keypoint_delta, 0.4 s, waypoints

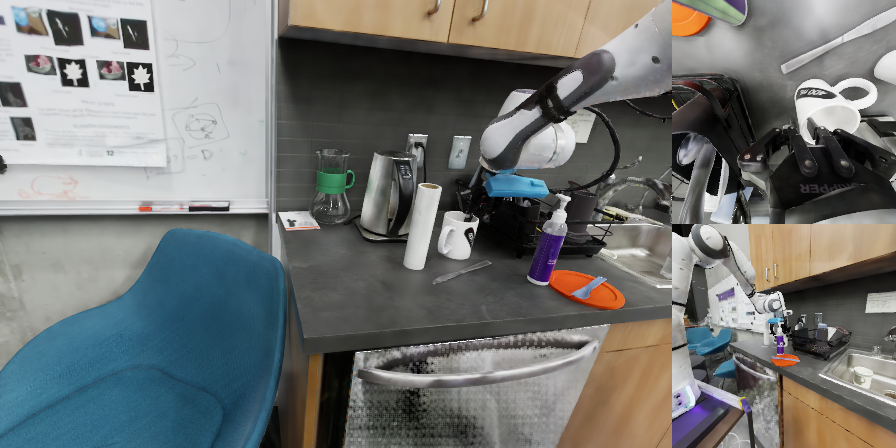R 391 318 873, -4 96 27, -99 -1 -13, 27. Camera 410, 3 38 93, 100 -8 0

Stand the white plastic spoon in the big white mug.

R506437473532489516512498521
